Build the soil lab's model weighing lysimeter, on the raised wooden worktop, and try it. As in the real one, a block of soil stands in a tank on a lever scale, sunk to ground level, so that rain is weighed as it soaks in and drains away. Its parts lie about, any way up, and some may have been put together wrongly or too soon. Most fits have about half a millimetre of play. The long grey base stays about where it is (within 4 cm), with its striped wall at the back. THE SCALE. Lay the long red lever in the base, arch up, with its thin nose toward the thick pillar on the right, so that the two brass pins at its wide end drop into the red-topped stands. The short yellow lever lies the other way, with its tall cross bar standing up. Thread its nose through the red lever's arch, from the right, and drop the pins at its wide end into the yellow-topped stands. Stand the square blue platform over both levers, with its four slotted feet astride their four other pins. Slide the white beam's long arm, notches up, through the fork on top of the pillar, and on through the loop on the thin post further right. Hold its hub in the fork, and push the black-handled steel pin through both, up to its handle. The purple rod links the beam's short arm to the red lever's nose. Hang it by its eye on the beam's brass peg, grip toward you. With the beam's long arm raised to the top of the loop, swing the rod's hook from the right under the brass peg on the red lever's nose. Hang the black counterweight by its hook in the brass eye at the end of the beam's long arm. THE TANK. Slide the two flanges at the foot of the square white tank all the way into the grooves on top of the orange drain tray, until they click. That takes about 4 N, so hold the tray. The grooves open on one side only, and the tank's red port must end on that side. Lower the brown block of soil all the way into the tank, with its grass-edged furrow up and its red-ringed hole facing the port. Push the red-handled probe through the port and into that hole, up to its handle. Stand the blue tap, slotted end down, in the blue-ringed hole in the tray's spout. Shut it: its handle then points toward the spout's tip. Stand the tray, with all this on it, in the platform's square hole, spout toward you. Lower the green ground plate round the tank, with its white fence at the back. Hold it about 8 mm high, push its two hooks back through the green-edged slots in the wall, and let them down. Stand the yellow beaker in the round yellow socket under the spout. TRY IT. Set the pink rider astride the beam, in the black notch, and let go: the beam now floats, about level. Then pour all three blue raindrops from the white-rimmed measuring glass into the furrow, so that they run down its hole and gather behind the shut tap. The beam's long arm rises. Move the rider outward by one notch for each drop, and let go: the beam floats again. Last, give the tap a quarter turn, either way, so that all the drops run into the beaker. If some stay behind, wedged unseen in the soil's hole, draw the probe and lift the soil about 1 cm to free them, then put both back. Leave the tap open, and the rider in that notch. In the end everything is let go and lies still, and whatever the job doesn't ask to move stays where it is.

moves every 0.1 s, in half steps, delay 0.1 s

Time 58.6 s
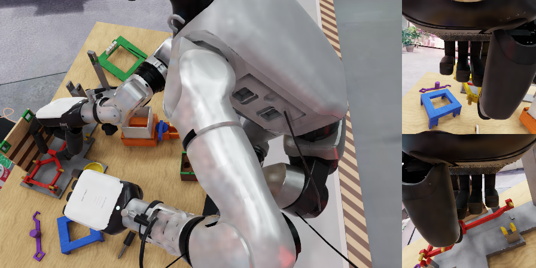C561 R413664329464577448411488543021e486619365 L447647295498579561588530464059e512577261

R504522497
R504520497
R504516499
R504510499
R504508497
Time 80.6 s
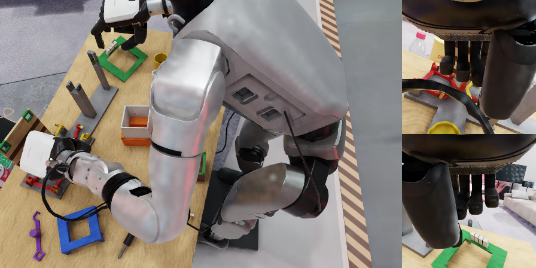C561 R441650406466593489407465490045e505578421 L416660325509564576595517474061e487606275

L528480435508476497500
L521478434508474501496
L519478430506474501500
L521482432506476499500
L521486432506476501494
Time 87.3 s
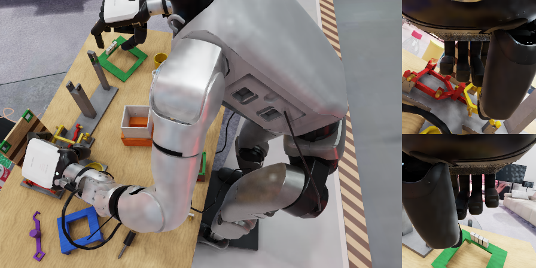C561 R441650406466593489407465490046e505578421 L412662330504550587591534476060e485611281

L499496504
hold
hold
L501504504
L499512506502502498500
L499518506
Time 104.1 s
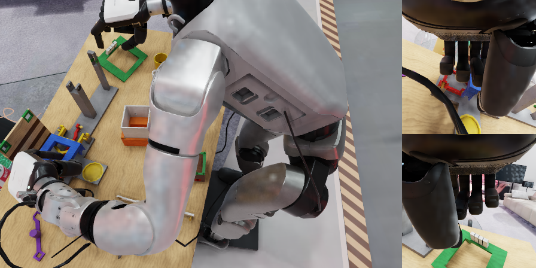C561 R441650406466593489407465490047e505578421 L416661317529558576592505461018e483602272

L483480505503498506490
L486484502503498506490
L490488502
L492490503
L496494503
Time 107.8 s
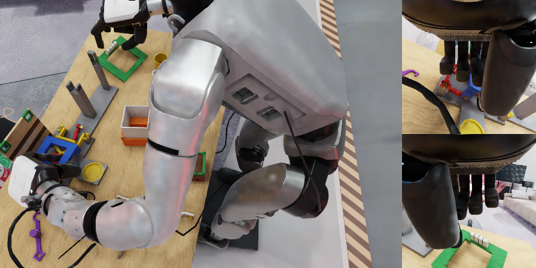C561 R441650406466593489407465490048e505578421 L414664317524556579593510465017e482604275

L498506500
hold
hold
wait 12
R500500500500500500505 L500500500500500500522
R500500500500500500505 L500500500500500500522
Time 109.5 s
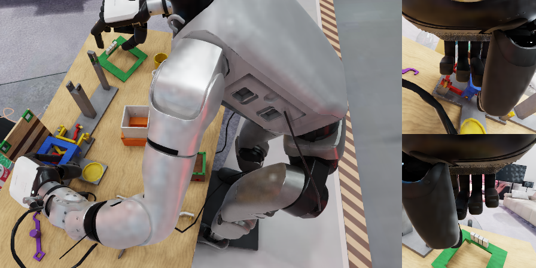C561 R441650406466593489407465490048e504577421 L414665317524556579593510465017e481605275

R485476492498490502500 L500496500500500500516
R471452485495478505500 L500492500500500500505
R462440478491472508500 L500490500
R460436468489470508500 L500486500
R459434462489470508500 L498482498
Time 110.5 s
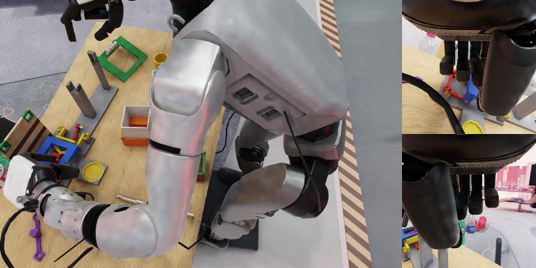C561 R428630392471590467418459459048e503573420 L416657312523561576593509464025e486599269

R480450439496470499500 L511446445487494516500
R483458434497472496496 L507444444485494521500
R488462429501470496500 L507444442485492521500
R491466431501472496500 L505446442485492521500
R496474428501474494500 L501444443486494523500
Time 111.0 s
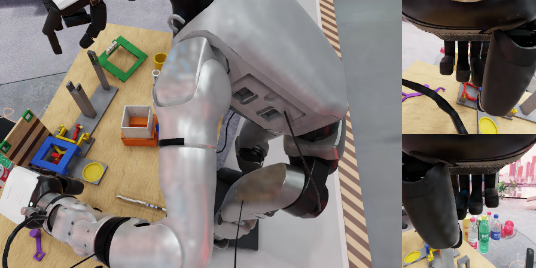C561 R426624376485591461428463441048e499581420 L422649298515572568593512466025e495588262

R504484424503476493500 L500444439484494523500
R507488420503476491500 L505446434482494523500
R513494419503476493492 L504444437482496523500
R519504418503476491492 L507446434481496521500
R523510419505478491500 L509448432479496522500
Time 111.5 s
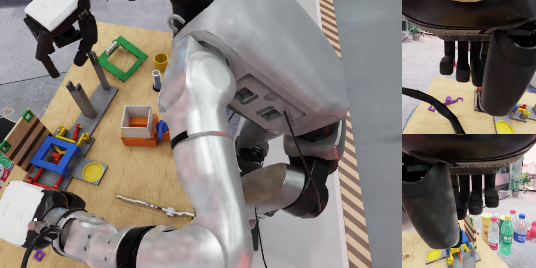C561 R428626360500593463437471428042e491589417 L426639285504581559593519467025e504579260

R515500443503484495500 L504462453485496517500
R515504447504486497500 L496476474492498512500
R520510440503486495500 L496490488495498505500
R528514422503482495500 L500496486
R519504444502486498500 L500498486
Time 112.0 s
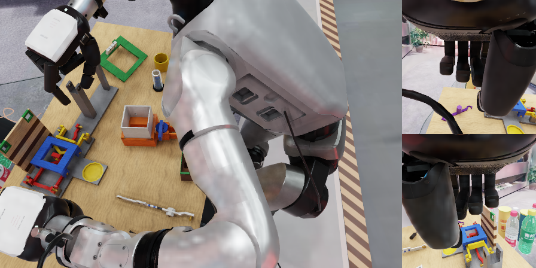C561 R433631347510594468445479419042e485594412 L426634281498584554591524466025e509577260

R520508448504488499494 L499500484
R525514443504488499494 L500500488
R533522430504484497500 L501500492
R522510450502488500500 L501500494
R524514451504490499500
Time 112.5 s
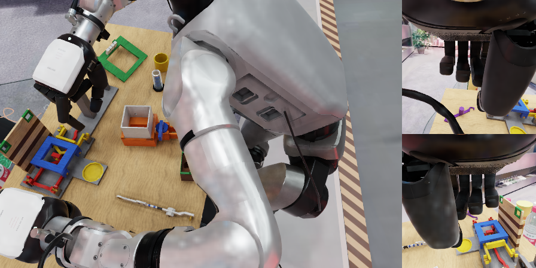C561 R439639336517595475452486414036e481600406 L426633280497585553592524467025e509576260

R528518447504490499500
R537524431504486499500
R528516449502488500500
R529522455504490499500
R534526448504490499500
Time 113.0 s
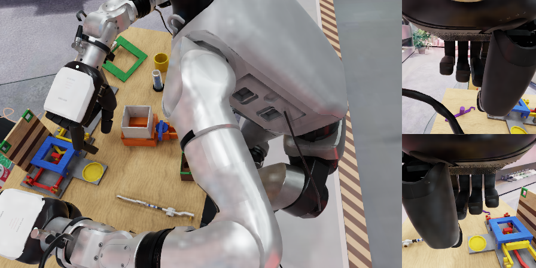C561 R444644328520596480457490410036e479604401 L426633279497585553592524468026e509576260

R540534437504488497500
R529522455502490500500
R530524459502492500500
R537528451504490499500
R541532441502490500500
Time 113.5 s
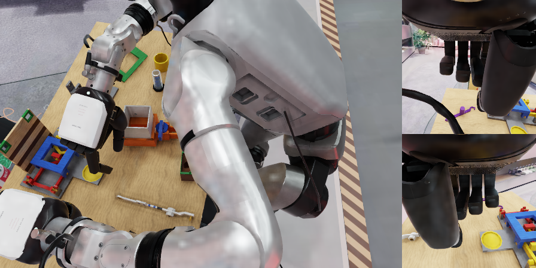C561 R452653318523596485462495408036e478609394 L426633279497585553592524468026e509576260

R533522454502490502500
R528520463502492502500
R526512463500492502500
R528512461498492500500
R523508466498494500500
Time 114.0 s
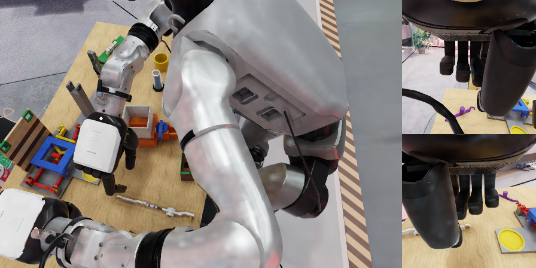C561 R458660312524597491466499406036e478612388 L426633279497585553592524468026e510576260

R519502468498494500500
R517498471496494501500
R518498473496494501500
R518496473496494501500
R518494473496494501500
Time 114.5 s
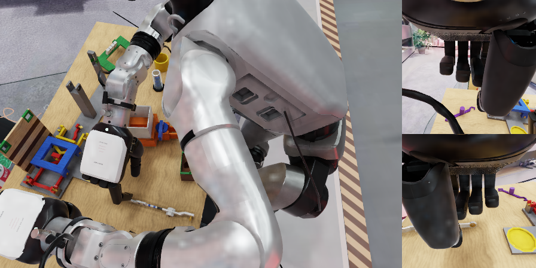C561 R460663309525597493468501405036e479614384 L426633279497585553592524468026e510576260

R516494473496496501500
R514492475496496501500
R511488478494496503500
R509486480494496503500
R509484480494496501500
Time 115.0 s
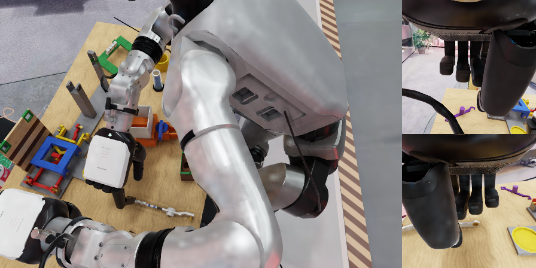C561 R461665308524597494468502405036e479614383 L426633279497585553592524468026e510576260

R509482480494494501500
R511482480494494501500
R508484485494496501500
R504488489
R501492494
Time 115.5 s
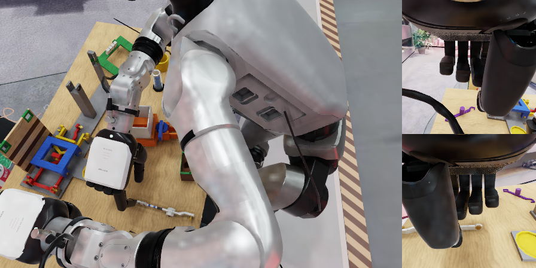C561 R462663306524597492469500405036e479615382 L426633279497585553592524468026e510576260

R500496498
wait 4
R510506486
R520512472
R516512477
R509522492
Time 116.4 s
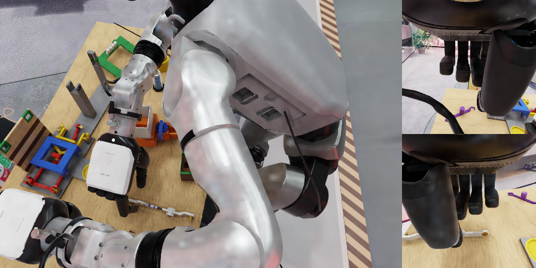C561 R465663301525596490470498405036e480615380 L426633279497585553592524468026e510576260

R508528497
R508534497
R506536499
R505528503
R507524503
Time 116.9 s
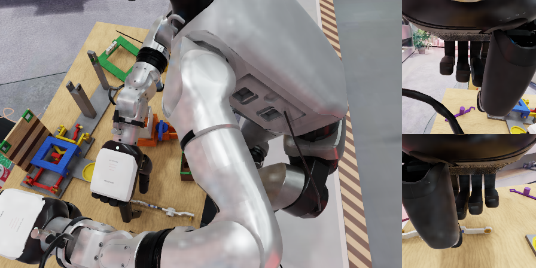C561 R465667301524597490469498405036e481616378 L426633279497585553592524468026e510576260

R507522503
R506526501
R508524501
R508524501
R507524503
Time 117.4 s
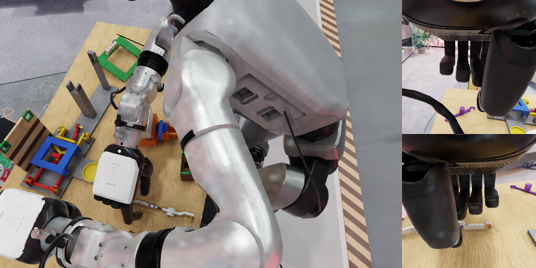C561 R465670301524597490469498405036e481617377 L426633279497585553592524468026e510576260

R509518503
R509514503
R509508503504498499467
R509508503504498499467
R507508503502498500494
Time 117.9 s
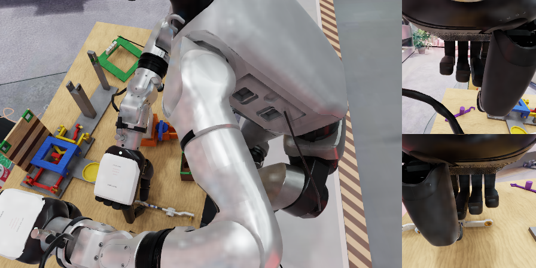C561 R465672301524597491469498405003e482617377 L426633279497585553592524468026e510576260

R507508503
R507508503
R505506503
R505506503
R505506505
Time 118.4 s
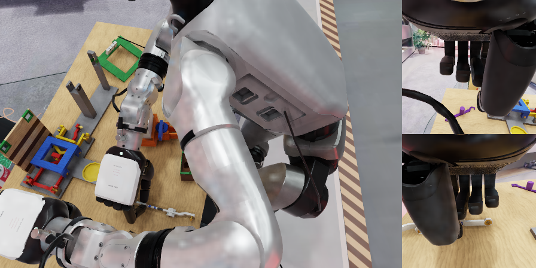C561 R465672300524597490469498405003e482617378 L426633279497585553592524468026e509576260

R503506504
R503506504
R503506506
R503506506
R503506506
R503506506
R499480508 L508500509510496486500
R498454512 L515502518518494473500
R485436529491502508500 L518500523523490468500
R469422532472506515500 L516500524523490470500
R464424530467506520500 L513498520520490474500
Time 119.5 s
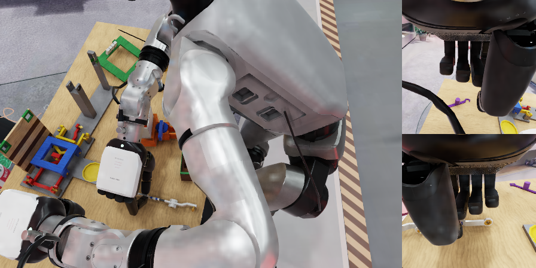C561 R465668308522597491468498405003e483616384 L429635282507579561596512473026e508575260

R466422530465502522500 L515500518520492474500
R463420533463502524500 L515500518520490472500
R465426532465502522500 L515500518518492475500
R463424533463502522500 L512500514518490475500
R463420535463502522500 L515500518520490472500
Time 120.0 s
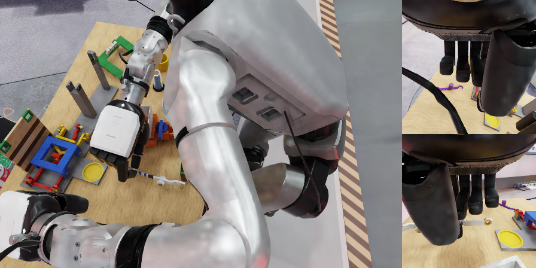C561 R459656320507595470469473409003e488611401 L434637286519567572598495480026e505573259

R463426536465504522500 L513502516518492475500
R462426537465504522500 L512500514518490475500
R462424541463504522500 L512500514520490472500
R462432543469504521500 L512502514518490475500
R459434547469506521500 L511502514518490475500
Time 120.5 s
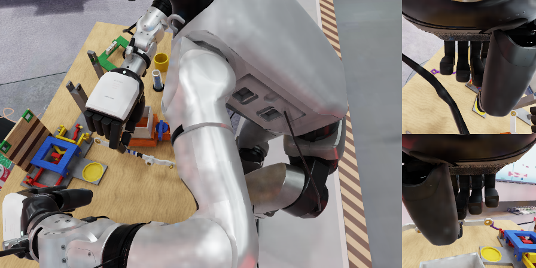C561 R454647329496588452471453416003e493605410 L437638289525554580597481483026e502573259

R456430550467506524500 L517504515520490472500
R458438552469506521500 L514502514518490473500
R456436552469506523500 L515502516520490472500
R455434558467506524500 L515502518519490470500
R457440556471506521500 L515502516518490473500
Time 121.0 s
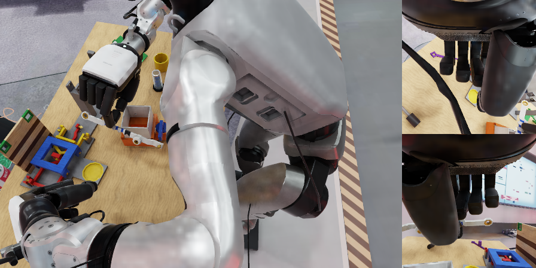C561 R448637340483573434478432430003e495600414 L441640294529537588592463486026e498573259

R468456538480506515500 L519504515521488470500
R477470520489504510500 L519504519525488465500
R479474510495504507500 L522504523526486461500
R481478509497504507500 L524506522526486459500
R481478507497504507500 L526506522527486457500
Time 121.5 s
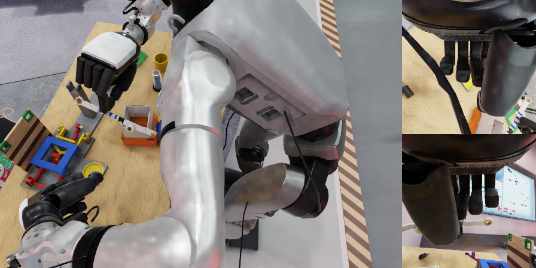C561 R447635343481570431480429433003e495600414 L446641298528517594583446485026e494574259

R481476507495504507500 L524504522527486457500
R487480504495504505500 L525506518527486457500
R488486504 L530508519527486457500
R492492501 L530508519525486457500
R498496500 L532510519525486455500
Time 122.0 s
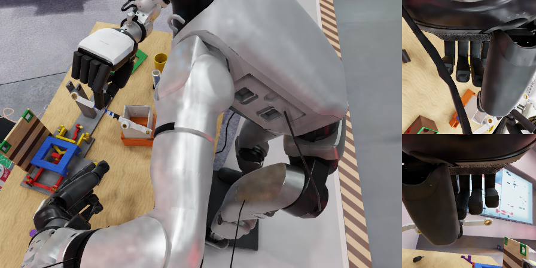C561 R445632344478568430480427435003e495599414 L452643305520492598568429480026e490578260

L530508519525486455500
L530508519525486455500
L532506519525486455500
L530506519527488455500
L528504520527488455500
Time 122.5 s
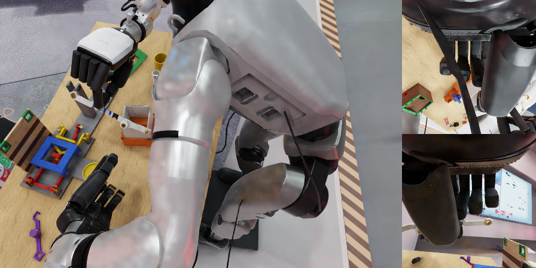C561 R445632344478568430480427435003e495599414 L459644311506469595548417470026e488586262

L530506519525488455500
L532506519525488455500
L528504522525488457500
L526504522527488457500
L528502520525488457500
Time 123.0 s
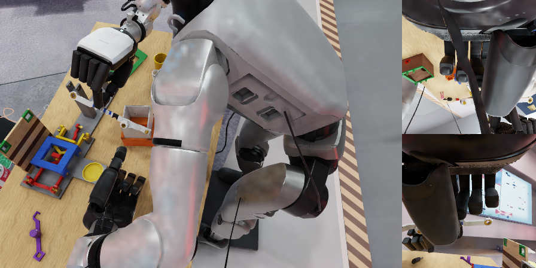C561 R445632344478568430480427435003e495599414 L465644317486453587526413457026e488594265

L528504520525488457500
L528502520525490457500
L526502520526490459500
L525502516522492464500
L523504514517494469500
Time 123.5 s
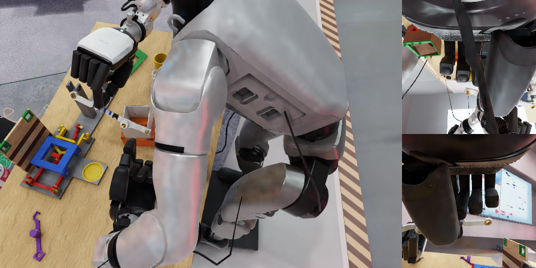C561 R445632344478568430480427435003e495599414 L471644323465444575508418443026e489600269

L515502508511496480500
L515502508511498480500
L516500510513496480500
L518502513514496475500
L518502511513496478500
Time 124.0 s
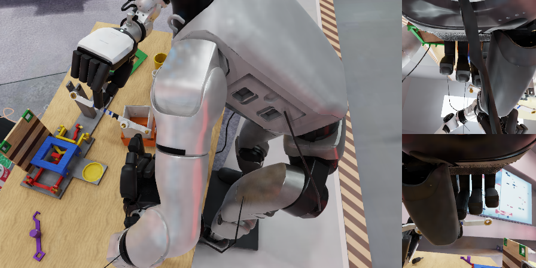C561 R445632344478568430480427435003e495599414 L473643326455443569501423436027e490604272

L515502506509498482500
L511500502504500489500
L508500501503502493500
L509500503503502495500
L509500503
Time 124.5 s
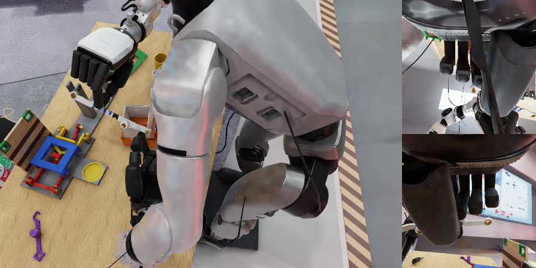C561 R445632344478568430480427435003e495599414 L474643327450443566498425434027e490605273

L510500500
L506500501
hold
hold
hold
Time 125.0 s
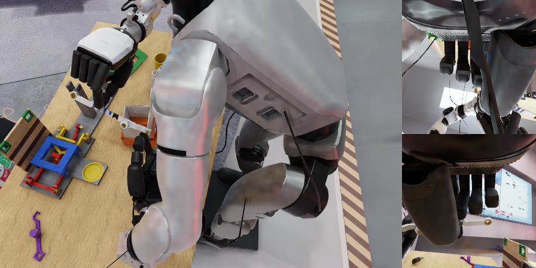C561 R445632344478568430480427435003e495599414 L476643327450444566496426433027e490606274

L499502504506502499500
L500502510512502498500
L505504515508502497500
L509504515
L506500511
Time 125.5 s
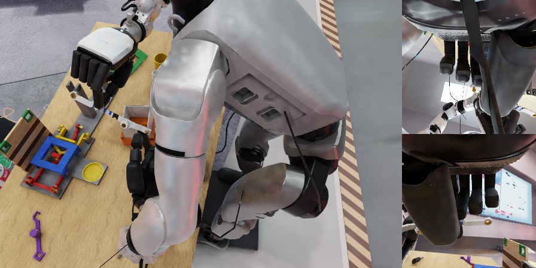C561 R445632344478568430480427435003e495599414 L475643330450441563495429430027e489608276

L500494512
L498494514
L498494514
L498494512
L498496512
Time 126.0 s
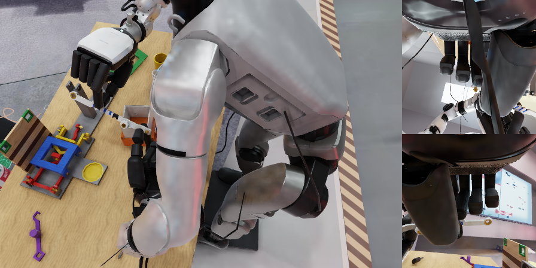C561 R445632344478568430480427435003e495599414 L475642332450441563495429430027e490608275

L499496508
L501498504
hold
hold
hold
